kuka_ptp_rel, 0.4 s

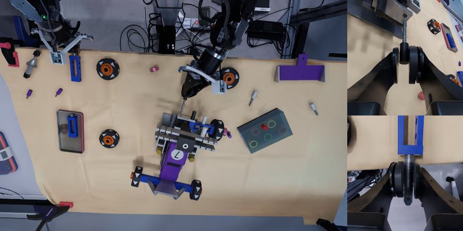R joints -45 56 -11 111 52 -31 -19, 132 -330 22, 49 -15 -86, -10 -99 12, 12. L joints 23 -14 17 110 -42 2 11, 259 44 91, 86 -43 -26, -18 -75 64, 11. Camera 120 12 679, 34 -2 -94, -2 100 -2

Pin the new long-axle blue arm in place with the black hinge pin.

R: PTP_REL {A1 5.44, A2 -0.10, A3 -1.04, A4 4.94, A5 -9.10, A6 8.27, A7 -2.17}
R: GRIP(0.0)
L: PTP_REL {A1 0.26, A2 -0.17, A3 -0.04, A4 0.20, A5 0.25, A6 -0.09, A7 -0.44}
L: GRIP(0.0)
